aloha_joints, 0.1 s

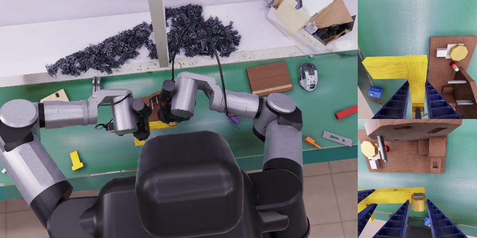R joints -57 -31 58 -101 -61 87 -19, 287 -12 95, -1 17 -98, 4 -98 -17, 36. L joints -79 53 -92 -115 71 58 -89, 281 87 90, 0 -9 -100, 100 4 0, 30. Camera 82 -11 1159, 20 -2 -98, -11 -99 0
[-1.379, 0.925, -1.614, -2.012, 1.236, 1.018, -1.552, 0.29, -0.994, -0.536, 1.013, -1.770, -1.067, 1.516, -0.325, 0.34]

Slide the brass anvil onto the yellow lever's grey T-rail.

[-1.378, 0.925, -1.613, -2.012, 1.236, 1.018, -1.552, 0.00, -1.003, -0.543, 1.004, -1.787, -1.086, 1.536, -0.315, 0.35]
